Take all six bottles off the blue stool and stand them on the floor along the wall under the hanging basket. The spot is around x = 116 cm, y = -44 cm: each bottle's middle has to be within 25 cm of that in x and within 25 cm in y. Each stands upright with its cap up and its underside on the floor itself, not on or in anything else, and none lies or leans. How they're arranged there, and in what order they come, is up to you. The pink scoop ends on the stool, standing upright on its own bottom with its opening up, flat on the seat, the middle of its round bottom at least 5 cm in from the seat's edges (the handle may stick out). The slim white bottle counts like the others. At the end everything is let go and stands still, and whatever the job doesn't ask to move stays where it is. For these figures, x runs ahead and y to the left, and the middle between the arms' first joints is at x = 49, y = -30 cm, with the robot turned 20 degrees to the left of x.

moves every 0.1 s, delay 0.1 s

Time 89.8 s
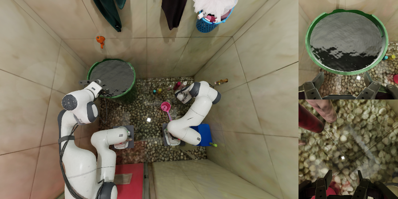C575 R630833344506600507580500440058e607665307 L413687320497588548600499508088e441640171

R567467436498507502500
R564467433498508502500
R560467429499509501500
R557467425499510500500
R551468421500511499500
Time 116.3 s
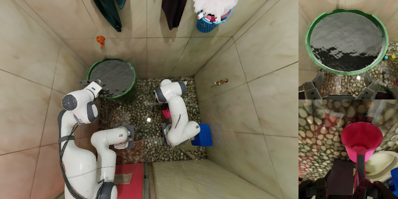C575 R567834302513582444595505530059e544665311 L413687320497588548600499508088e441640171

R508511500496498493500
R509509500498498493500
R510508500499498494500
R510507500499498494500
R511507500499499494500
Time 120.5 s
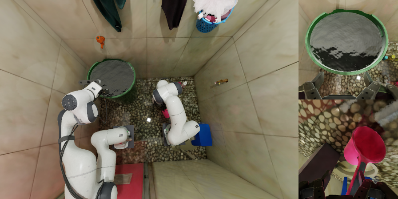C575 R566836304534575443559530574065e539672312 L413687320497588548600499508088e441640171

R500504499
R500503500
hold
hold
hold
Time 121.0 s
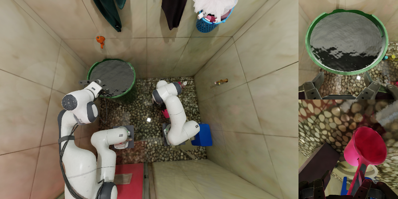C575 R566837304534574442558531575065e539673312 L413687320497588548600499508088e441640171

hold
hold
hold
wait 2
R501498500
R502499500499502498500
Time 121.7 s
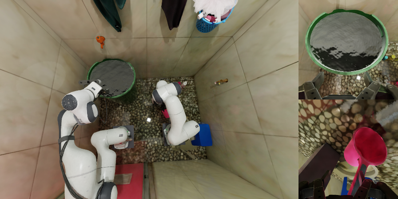C575 R566837304534574442559531575065e539673312 L413687320497588548600499508088e441640171

R503499501499503497500
R506501503498506492500
R508504505498509488500
R510507507497513483500
R512512508497515480500
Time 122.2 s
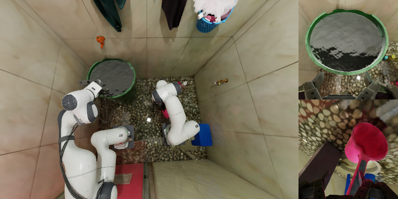C575 R567835304535570438565530570065e538675312 L413687320497588548600499508088e441640171

R514515509497516477500
R516517510497517475500
R516518510496517475500
R516518510496517475500
R514518508497516477500
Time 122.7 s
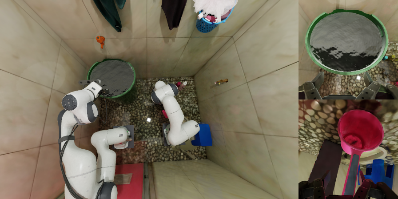C575 R571837306537556426584514553065e537686313 L413687320497588548600499508088e441640171

R513518505497515479500
R511518500498511484500
R511517495499509487500
R510517491500506491500
R510515489500505494500
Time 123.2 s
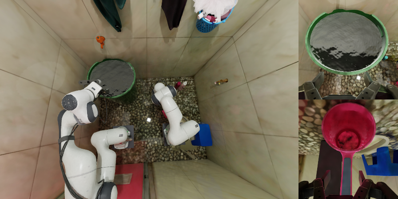C575 R574840307537546419591499541065e538699314 L413687320497588548600499508088e441640171

R509513488501504496500
R509511489501503497500
R508510491502503498500e513503505
R508510492502502498500e513502505
R506509494502502498500
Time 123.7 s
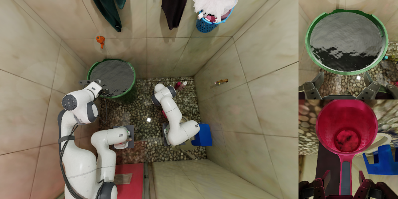C575 R576843303537544418592496539065e538702314 L413687320497588548600499508088e441640171

R505507494502502498500
R505506495502501498500
R505506496
R505506496502501498460
R505506496502501498460
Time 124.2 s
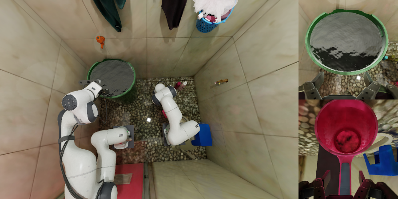C575 R577844303536544417593496538065e539703314 L413687320497588548600499508088e441640171

R505504496501501498460
R504503497501500499460
R502501499500500500466
R500499500500499500475
R499499500500499500476
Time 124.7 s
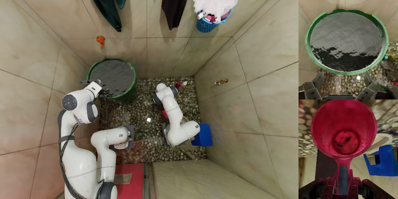C575 R578845302535544418593494537024e542703315 L413687320497588548600499508088e441640171

R499499500500500500476e504497502
R499491501e503489502
R499483501
R500471505504503502490
R502459509508505504490
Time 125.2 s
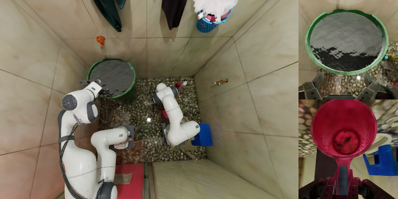C575 R578845302536545418592494538024e542701316 L413687320497588548600499508088e441640171

R503447514512508507490
R505437517515511509490
R506433517516512511490
R505433515517512512490
R502443509514511512490
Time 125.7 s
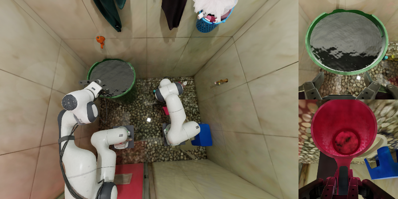C575 R580832310527560425595493529024e546681316 L413687320497588548600499508088e441640171

R499454505511508510490e520437485
R496470500506505508490
R495483498503503506490
R495492498501502504490
R495496499500501504490
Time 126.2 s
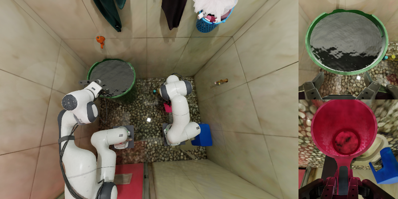C575 R582819312517570430598497521024e552662313 L413687320497588548600499508088e441640171

R495497500500501504490
R495497501500501504490
R496497501500501503490
R498496502
R499496501
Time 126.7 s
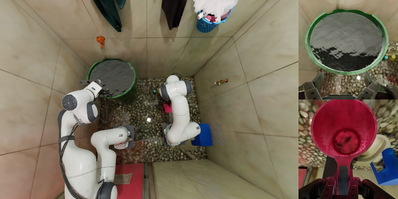C575 R580819311515570430598499521024e553662313 L413687320497588548600499508088e441640171

R500496501
R501496501
R502497499
R502497498
R501498498
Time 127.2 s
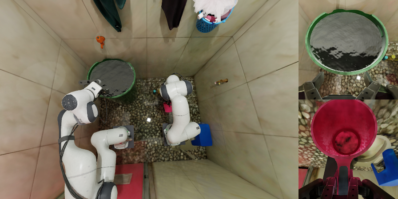C575 R580818312514571431598500520024e553661313 L413687320497588548600499508088e441640171

hold
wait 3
R505500502503502500490
R510500504505504501490
R522500508510508501490
R532499511515512502490
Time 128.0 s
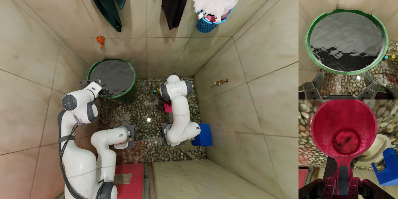C575 R582818312513571431598500518024e554660312 L413687320497588548600499508088e441640171

R545498514520518502490
R553496515524522502490
R560494515526524501490
R562492513527525499490
R562490509527525497490
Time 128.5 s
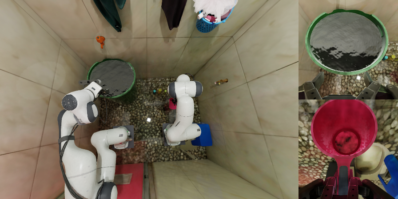C575 R599818318498587451600499495024e567654311 L413687320497588548600499508088e441640171

R560489506526524496490
R558487499525523494490
R558486495524523493490
R559484485522522493490
R560481478520521492490
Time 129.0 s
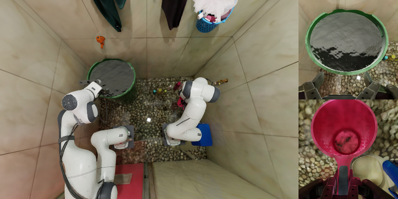C575 R624815317495598482593498464024e589646303 L413687320497588548600499508088e441640171

R559478467517519493490
R557476459515517493490e572480430
R552474450512514495490
R548472443509512496490
R543472438508510496490
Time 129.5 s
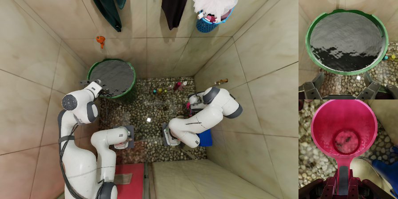C575 R646809299501600500582499443024e614640283 L413687320497588548600499508088e441640171

R539473436507509496490
R533475435507509495490
R531477433506509495490
R528480431506510494490
R526482430507510494490
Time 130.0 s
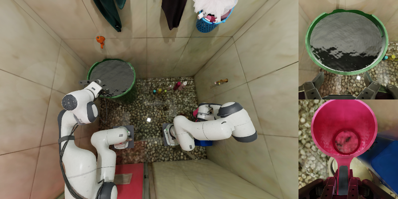C575 R659802271505600505574500432024e625634255 L413687320497588548600499508088e441640171

R524484429507511493490
R522486427507511492490
R520487426507512491490
R519489426507513491490
R517491429507513490490
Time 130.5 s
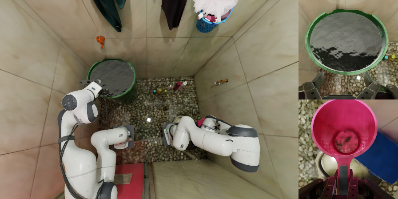C575 R665798239513599510563500422024e623632224 L413687320497588548600499508088e441640171

R516494432506513490490
R516501445506511490490
R517507456505510491490
R519521474505507492490
R523533486504505492490
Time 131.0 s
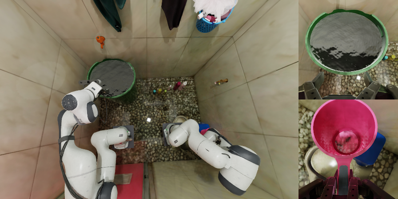C575 R663796214520597512551500414024e612633203 L413687320497588548600499508088e441640171

R526538497504503493490
R526541501503502494490e525551466
R525537501503502495490e523545474
R523530501502502496490
R523520501502503496490
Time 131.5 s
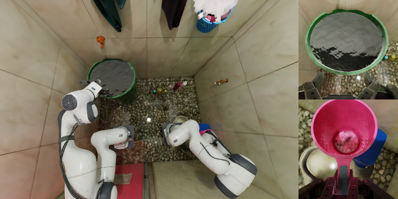C575 R663807210523596514550500413024e615644191 L413687320497588548600499508088e441640171

R524510502501503496490
R523505503501503496490
R521504502501504496490
R520504502502504496490
R520504502502504496490
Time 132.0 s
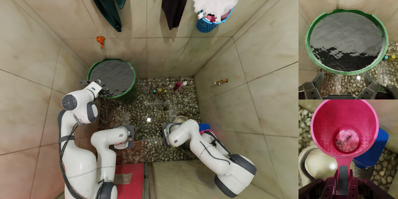C575 R664810210524596514550500413024e617648190 L413687320497588548600499508088e441640171

R517504502502503497490
R512504501501502498490
R507503501
R503501501
hold
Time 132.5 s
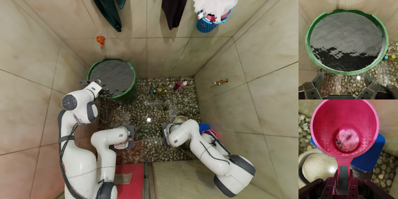C575 R669811210527595514547499412024e618651189 L413687320497588548600499508088e441640171

R499500502
R499500502
R499500502
hold
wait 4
R499499500500500500532
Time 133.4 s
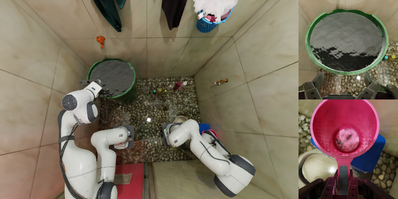C575 R669811211527595514548499412024e619651189 L413687320497588548600499508088e441640171

R499499500500500500532
R499499500500500500532
R499499500500500500525
R499491500500500500512
R499484499
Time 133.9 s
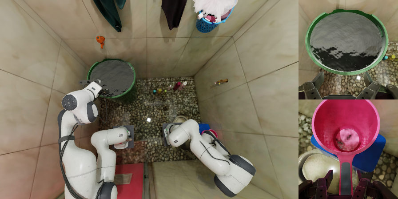C575 R669811211527595514548500412056e618650189 L413687320497588548600499508088e441640171

R499466500
R498450499500500501500
R491431500498500505532
R484419501495500508532
R476420503492500512532
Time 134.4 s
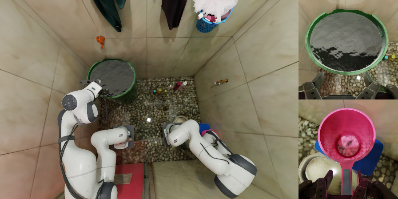C575 R672802213527595516548501412062e614643194 L413687320497588548600499508088e441640171

R472426505490500514519
R472441504490501513507
R478453502491501510500
R484469499493501506500
R487482495495501503500
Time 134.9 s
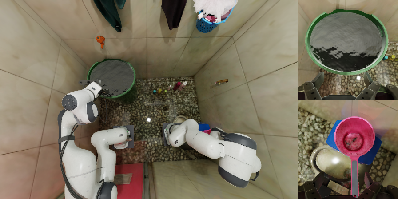C575 R668782217514599510548502413088e603621218 L413687320497588548600499508088e441640171

R489491492497502501500
R491495492
R493495493
R495495493
R496494494
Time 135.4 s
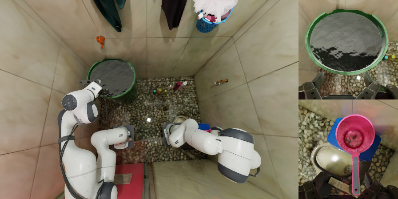C575 R666780217512599508547501412088e600619223 L413687320497588548600499508088e441640171

R497494495
R498495497
R498497499
hold
hold
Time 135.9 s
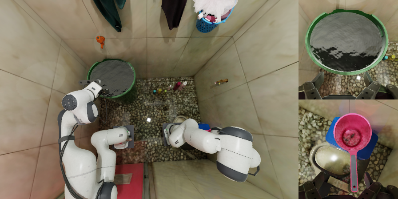C575 R665778215513599506546499411088e598618225 L413687320497588548600499508088e441640171

R500501502
R501501501
hold
hold
R502501500
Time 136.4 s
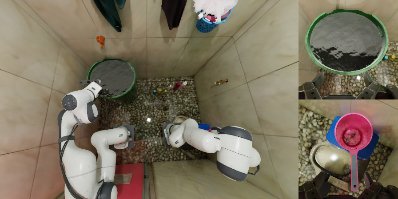C575 R664778215512599506547499412088e598618225 L413687320497588548600499508088e441640171

R502501500
R502501500
R502501500
R502501500
R502501500
R502501500
R502501500
R502501500
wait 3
R500502501
R500502501
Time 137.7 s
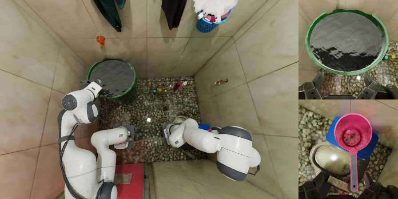C575 R665778215513599506547499412088e598618225 L413687320497588548600499508088e441640171

done
